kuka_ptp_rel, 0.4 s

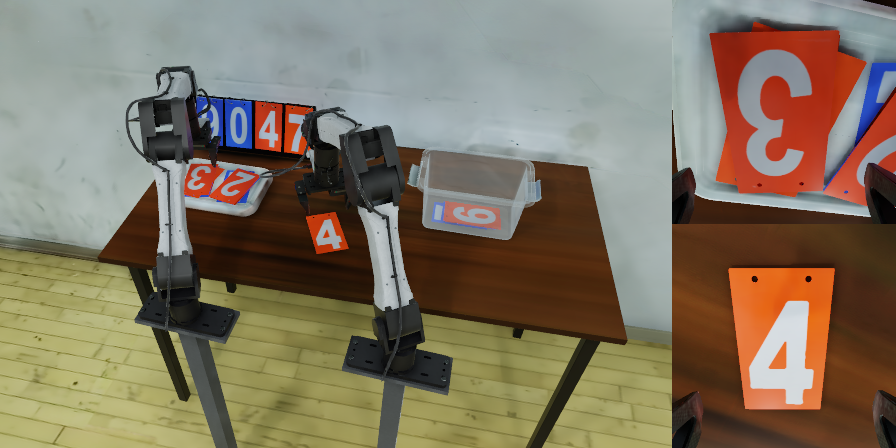R joints 36 121 102 -69 0 7, 338 11 82, 3 2 -100, 48 -88 0, 96. L joints 22 137 128 -82 0 9, 427 402 82, -1 0 -100, 22 -97 0, 96. Camera -619 -273 943, 71 19 -68, 26 -97 0

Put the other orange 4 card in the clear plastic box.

R: PTP_REL {A1 -0.05, A2 -0.23, A3 -0.17, A4 0.15, A5 0.05, A6 0.08}
R: GRIP(97.1)
L: GRIP(97.0)
